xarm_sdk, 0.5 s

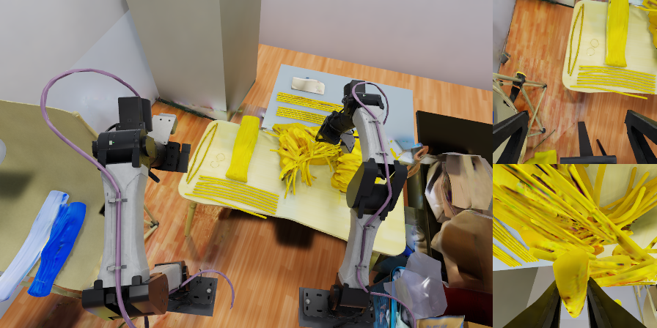R 512 -169 149, 22 36 -91, -91 42 -6, 23. L 274 267 316, 49 -2 -87, -4 -100 0, 90. Camera -84 42 919, 51 3 -86, 10 -100 2
right.set_servo_cartesian([511.9, -169.5, 148.8, -176.4, 24.5, -113.3])
right.set_gripper_position(216)
left.set_servo_cartesian([273.7, 266.7, 316.4, 179.8, -29.2, -2.1])
left.set_gripper_position(850)

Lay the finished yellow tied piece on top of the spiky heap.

right.set_servo_cartesian([510.0, -169.4, 146.8, -177.5, 24.2, -113.7])
right.set_gripper_position(94)
